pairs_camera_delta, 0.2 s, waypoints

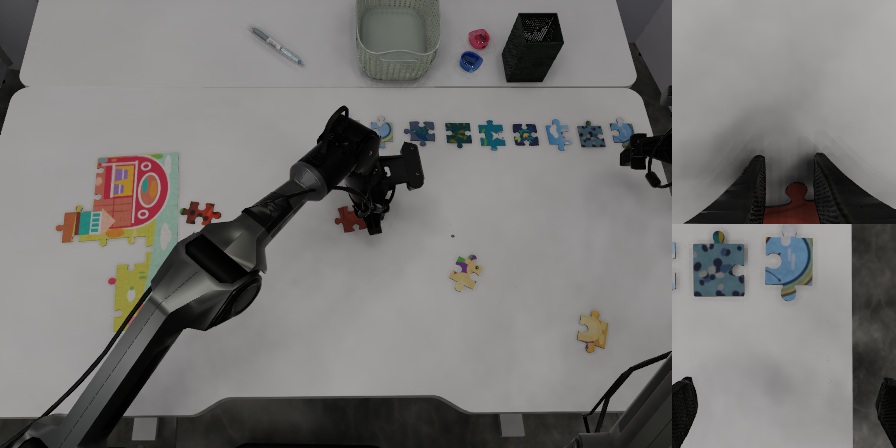R 530 -110 925, -1 6 100, 100 1 1, 99. L 66 -26 952, 21 38 90, 13 90 -41, 24. Camera 863, 2 -42 -91

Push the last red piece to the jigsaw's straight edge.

R: position x=+0 y=+0 z=+0 rotation rx=+0.0 ry=+0.0 rz=+0.0 grip=+1 | L: position x=-7 y=+8 z=+6 rotation rx=-0.7 ry=-1.1 rz=+0.9 grip=+1
